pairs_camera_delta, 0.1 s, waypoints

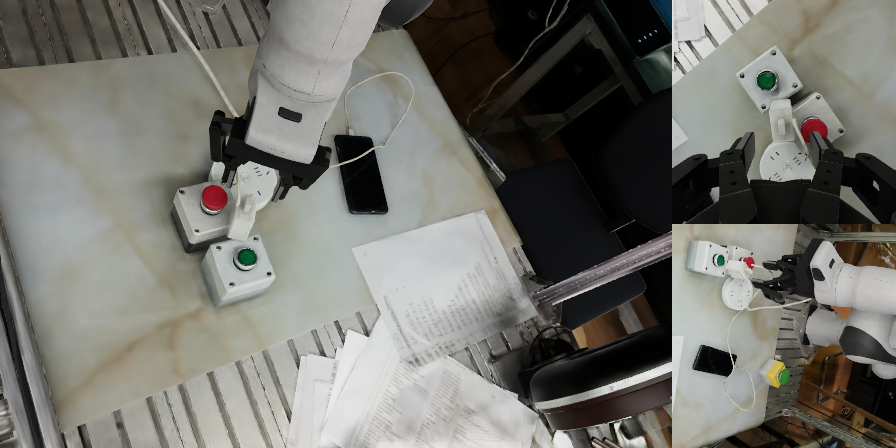R -97 -51 681, -34 50 79, -93 -29 -22, 49. Camera 749, 39 -42 -82

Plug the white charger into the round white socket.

position x=-5 y=+11 z=+9 rotation rx=+1.6 ry=-2.7 rz=-4.7 grip=+1
